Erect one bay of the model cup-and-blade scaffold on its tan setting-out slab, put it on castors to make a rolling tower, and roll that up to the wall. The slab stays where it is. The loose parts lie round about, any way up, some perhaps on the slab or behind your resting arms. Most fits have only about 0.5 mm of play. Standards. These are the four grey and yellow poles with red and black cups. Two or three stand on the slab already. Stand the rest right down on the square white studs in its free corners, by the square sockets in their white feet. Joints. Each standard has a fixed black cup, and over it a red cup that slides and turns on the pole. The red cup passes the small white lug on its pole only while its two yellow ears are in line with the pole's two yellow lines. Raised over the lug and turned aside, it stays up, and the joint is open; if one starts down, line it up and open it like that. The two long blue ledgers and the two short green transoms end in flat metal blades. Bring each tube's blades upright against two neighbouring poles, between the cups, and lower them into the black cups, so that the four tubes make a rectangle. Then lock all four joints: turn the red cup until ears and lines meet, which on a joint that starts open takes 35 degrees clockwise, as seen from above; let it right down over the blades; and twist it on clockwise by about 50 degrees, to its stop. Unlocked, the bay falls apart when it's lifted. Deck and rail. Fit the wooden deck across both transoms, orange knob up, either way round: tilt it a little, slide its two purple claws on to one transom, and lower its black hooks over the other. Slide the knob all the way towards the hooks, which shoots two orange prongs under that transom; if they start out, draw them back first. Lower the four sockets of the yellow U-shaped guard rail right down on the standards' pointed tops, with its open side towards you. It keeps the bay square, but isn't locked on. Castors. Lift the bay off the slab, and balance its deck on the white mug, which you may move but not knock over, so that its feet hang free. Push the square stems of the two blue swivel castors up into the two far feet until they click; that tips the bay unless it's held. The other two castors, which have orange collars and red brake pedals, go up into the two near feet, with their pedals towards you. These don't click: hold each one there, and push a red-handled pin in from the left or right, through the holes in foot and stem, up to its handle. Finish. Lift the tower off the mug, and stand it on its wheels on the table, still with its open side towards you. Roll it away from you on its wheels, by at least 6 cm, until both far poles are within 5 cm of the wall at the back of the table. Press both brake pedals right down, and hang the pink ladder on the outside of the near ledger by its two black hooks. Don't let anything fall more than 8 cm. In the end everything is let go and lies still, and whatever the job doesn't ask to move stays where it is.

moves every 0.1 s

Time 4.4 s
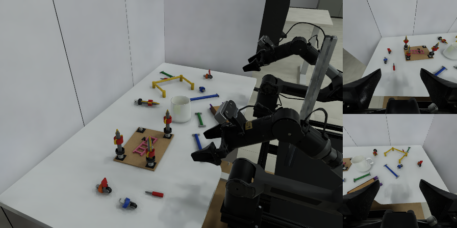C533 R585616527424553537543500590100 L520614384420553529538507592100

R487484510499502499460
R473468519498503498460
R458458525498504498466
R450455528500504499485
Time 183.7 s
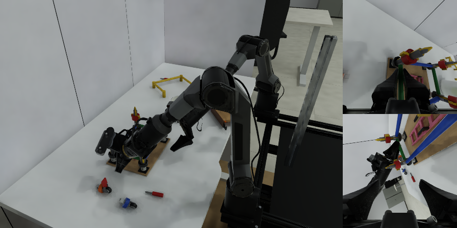C533 R495634414429536439540592507099 L457649415457568560531449580012

L512501510500498499490
L513501511
L515501513502499497490
L516501514504500497490
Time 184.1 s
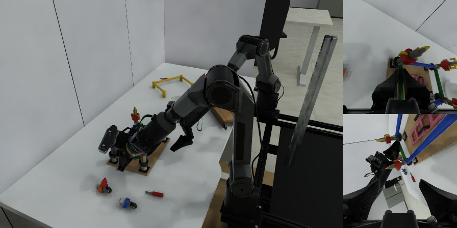C533 R495634414429536439540592507099 L458649416454569556529453583012

L517501515504500496490
L517501516504501496490
L518501516504501496490
L516501514504502496490
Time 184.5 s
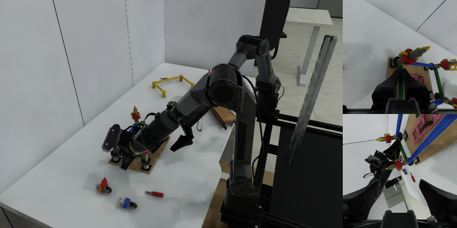C533 R495634414429536439540592507099 L459649417452569554527453584012

L515501513504503496490
L514501512504503497490
L514501512504503497490
L513501512504504497490
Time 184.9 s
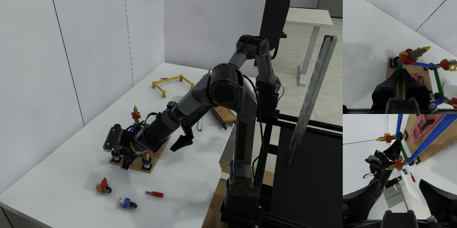C533 R495634414429536439540592507099 L459649418452569554526452584012

L513501511504504496490
L512501510503504497490
L511501509503504497490
L508501507502504499490
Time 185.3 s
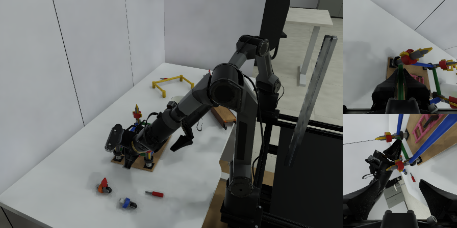C533 R495634414429536439540592507099 L461649419453569556525449583012

L506501506501503499490
L504501504
L502501502
hold
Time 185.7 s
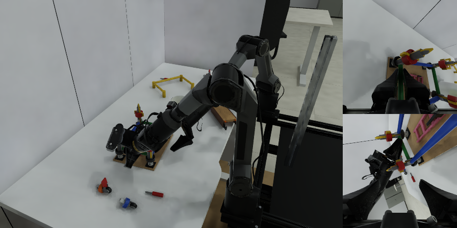C533 R495634414429536439540592507099 L462649420455568558526448581012

hold
hold
hold
R514498505 L500500500500500500521
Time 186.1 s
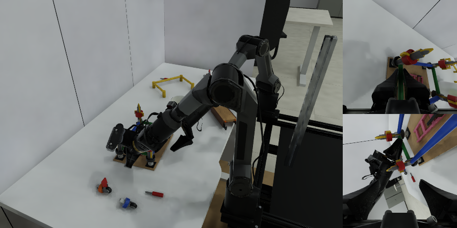C533 R496634414429536439540591508099 L463649421456568558526448581014

R528496511 L500500500500500500521
R531494512 L498500499500500501515
R533488512 L491496494499497503500
R535487513 L491496493499497502500
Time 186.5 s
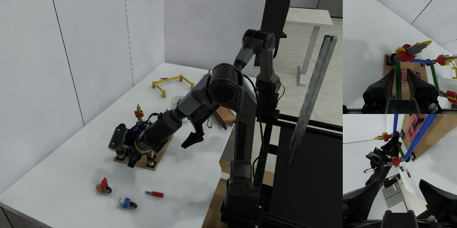C533 R506633419430537439541591508099 L465650422459569560529447580031

R533488512499500501500 L492496494499497502500
R534489513 L496488488499497502500
R536489514 L502480483499497502500
R533490513 L505476482
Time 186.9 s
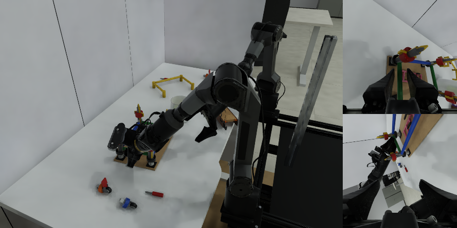C533 R518631423430537439541591508099 L465647419457569558527448581031

R520492507 L502470484
R508494503 L497463486
R501495501 L494468491
R500496501 L489476497495502499500
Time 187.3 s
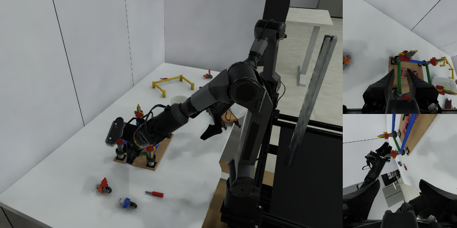C533 R521630424429537439540591508099 L465639415457570558527449582031

R500496500 L485484501490504498500
R500496500 L490489502484505496500
R500497500 L500496503481505494500
R500498500 L507499503480505493525
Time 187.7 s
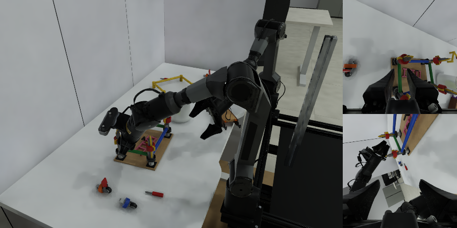C533 R521629424429536439540591507099 L463637416465581547531462587037

L510500502480505493525
L510499502480505494512
L510499502479505494500
L510499502479505494500
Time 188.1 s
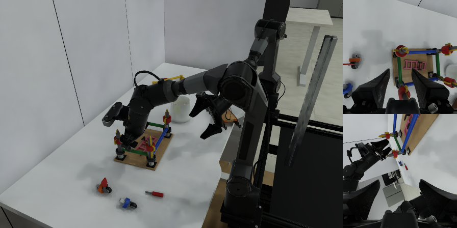C533 R521629424429536439540591507099 L468638417477593529536480591055

L511499501479505494500
L514500499481505495500
L516500498484504496500
L512500498488503498500
